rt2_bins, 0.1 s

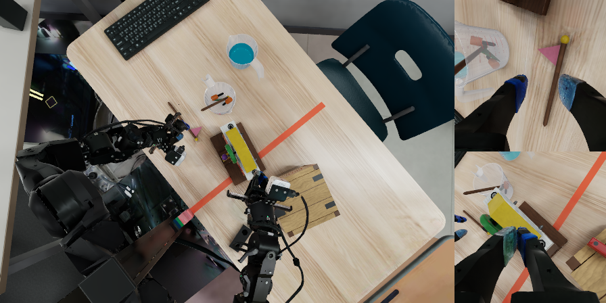R 312 -26 225, 49 62 -61, 56 -76 -32, 0. L 230 199 68, 59 -19 -79, -81 -11 -58, 31. Camera 251 21 1074, 4 5 -100, 78 -62 0

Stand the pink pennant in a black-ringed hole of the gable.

0 128 128 128 128 128 128 255 130 131 127 139 137 131 172
